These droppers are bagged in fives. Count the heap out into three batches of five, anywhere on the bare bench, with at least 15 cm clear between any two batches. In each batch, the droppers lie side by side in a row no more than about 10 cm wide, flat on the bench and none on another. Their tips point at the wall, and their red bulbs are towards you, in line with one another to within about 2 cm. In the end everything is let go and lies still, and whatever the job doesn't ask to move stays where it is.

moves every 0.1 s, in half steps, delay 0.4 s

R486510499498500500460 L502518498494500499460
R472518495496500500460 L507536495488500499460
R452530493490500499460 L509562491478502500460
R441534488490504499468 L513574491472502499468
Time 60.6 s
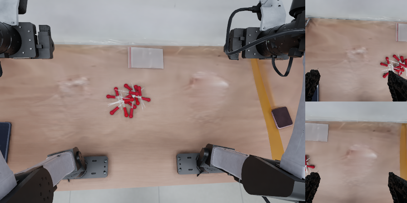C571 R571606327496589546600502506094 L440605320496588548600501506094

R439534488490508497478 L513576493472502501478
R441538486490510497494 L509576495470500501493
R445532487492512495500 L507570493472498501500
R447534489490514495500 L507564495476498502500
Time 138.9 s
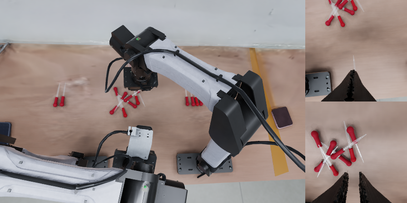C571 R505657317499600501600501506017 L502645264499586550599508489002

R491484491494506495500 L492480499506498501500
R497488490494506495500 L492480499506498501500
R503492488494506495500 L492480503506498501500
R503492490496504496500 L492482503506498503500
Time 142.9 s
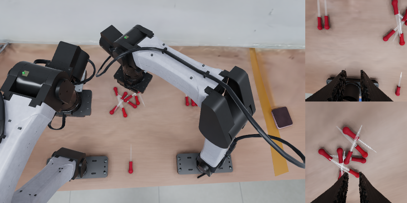C571 R499660316500600499585499447017 L459641293491599513600509502022

R495570493498526500500 L503494549507506485500
R497552492498514500500 L504496547507506485500
R499532490498508500500 L502496544507506485500
R497516492 L502496544509506485500
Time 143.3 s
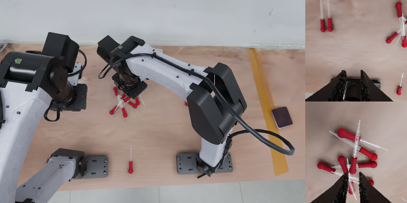C571 R497669317500600500569500427017 L456641296492599510600508502022

R499512490 L502496544509506485500
R501512488 L502496544509504485500
R501512486 L502498544509504485500
R501520488 L500498544509504487500
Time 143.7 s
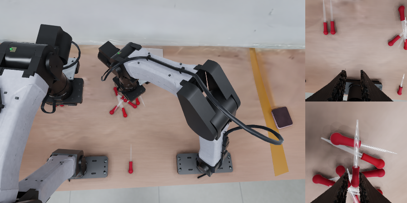C571 R496674317500600500565500424017 L454641299493599507600507502022

R501526490 L500498542509504487500
R500528496 L500498542509504487500
R500528498 L500498540507504487500
R498520500500500502489 L500498540507504487500
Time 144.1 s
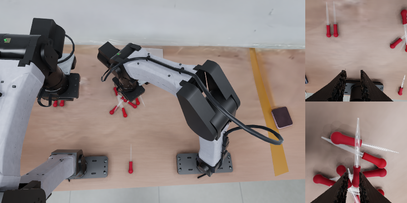C571 R496675316501600500564499424017 L451641302493600506600507502022

R498512500500500502489 L500498538507504487500
R498494498500500502494 L501500534507502487500
R498480498 L501500532505502486500
R501458494 L501500530505502486500
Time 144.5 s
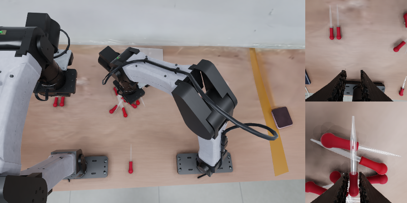C571 R496679316501600499564499423012 L449640305493600504600507502022

R501436488 L501500530505504486500
R509420469506486501500 L502502526505504486500
R513406453514472503500 L502502526503502486500
R525416432522460502500 L502502526503502486500
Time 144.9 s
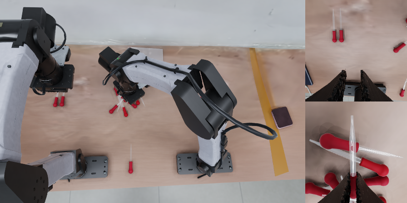C571 R496679316501600499564499423009 L447640308493600503600507503022

R538438419526454498500 L502500526503502486500
R542460420527450493500 L502500524503502486500
R533466431531450495500 L502502522503502486500
R523452444532450497500 L502502520503502486500
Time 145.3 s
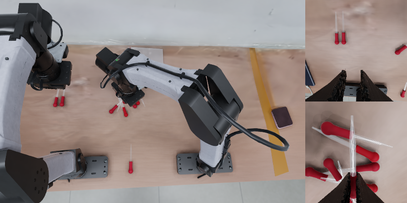C571 R496671310500600503571503429009 L445640310493600502600507503022

R523442448534452499500 L502504520503502486500
R523432452534452497500 L502502520503502486500
R531430449533452493500 L504502520503502486500
R537432447531454487500 L504502518503502486500
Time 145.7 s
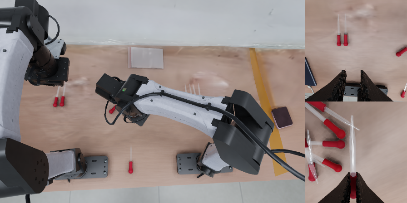C571 R503668294504599513586503450009 L444640311493600501600507503022

R545434446532456483500 L506502517503502486500
R551434449532458479500 L506504517503502486500
R553436453532460477500 L506504517505502486500
R547446474526474482500 L506504517505502486500
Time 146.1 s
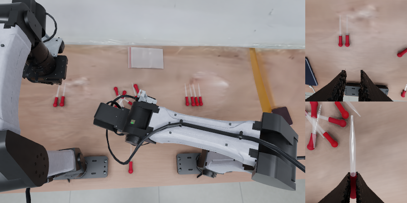C571 R503660283498596528596510474009 L442640312494600500600506503022

R540446484523480486500 L509504515505502486500
R531444489521486492500 L508504517505502486500
R526442484521484494500 L509504515505502486500
R523444486518486496500 L509504515505502486500
